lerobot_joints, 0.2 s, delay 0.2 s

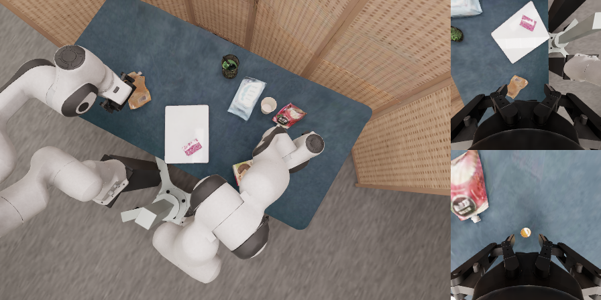R joints -3 26 -15 -123 12 148 -47, 540 -426 52, -1 0 -100, -41 -91 0, 56. L joints -1 -40 0 -153 1 112 44, 333 248 314, 0 2 -100, -100 1 0, 85. Camera 293 -221 1186, 8 5 -99, 53 -85 0
{"right_j1.pos": -2.7, "right_j2.pos": 26.4, "right_j3.pos": -14.8, "right_j4.pos": -122.7, "right_j5.pos": 11.8, "right_j6.pos": 147.6, "right_j7.pos": -46.9, "right_grip.pos": 66, "left_j1.pos": -1.0, "left_j2.pos": -40.5, "left_j3.pos": 0.2, "left_j4.pos": -152.6, "left_j5.pos": 1.0, "left_j6.pos": 112.4, "left_j7.pos": 43.9, "left_grip.pos": 100}

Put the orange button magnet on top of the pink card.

{"right_j1.pos": -3.2, "right_j2.pos": 29.8, "right_j3.pos": -13.6, "right_j4.pos": -122.5, "right_j5.pos": 13.6, "right_j6.pos": 151.0, "right_j7.pos": -47.9, "right_grip.pos": 66, "left_j1.pos": -1.0, "left_j2.pos": -40.5, "left_j3.pos": 0.2, "left_j4.pos": -152.6, "left_j5.pos": 1.0, "left_j6.pos": 112.4, "left_j7.pos": 43.9, "left_grip.pos": 100}
